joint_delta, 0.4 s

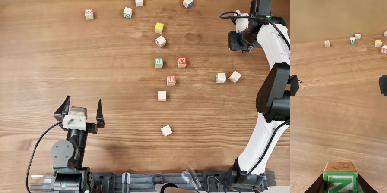R joints -8 128 103 -48 -5 -14, 501 -306 61, 31 5 -95, 12 -99 -1, 29. L joints -1 1 1 -5 5 4, 243 232 181, 99 -11 -8, -12 -99 -7, 94. Camera 21 46 902, 31 0 -95, -2 -100 0

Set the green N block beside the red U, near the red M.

R542417403503437307490
